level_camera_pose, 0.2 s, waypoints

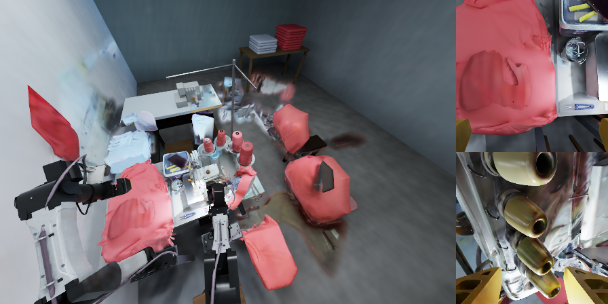R -110 782 327, -40 54 74, 9 83 -55, 46. L -475 545 216, -11 89 44, 95 -3 31, 94. Camera 976, 0 80 60, 100 0 0
R473696332460554574509583445046 L381636304489589544595497531094

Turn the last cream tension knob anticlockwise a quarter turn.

R471698330461555573501580440047
